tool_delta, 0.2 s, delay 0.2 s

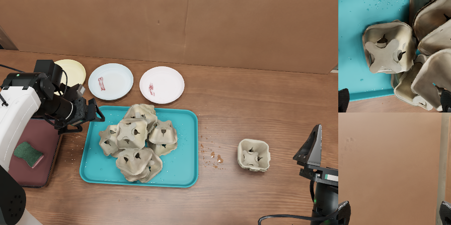R 319 395 169, 19 -41 89, 97 -6 -24, 85. L -227 675 322, 44 90 6, 88 -44 17, 86. Camera 847, 2 88 47, 100 -2 0

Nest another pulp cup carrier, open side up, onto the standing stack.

R500500500500500500501 L503483528488489491501
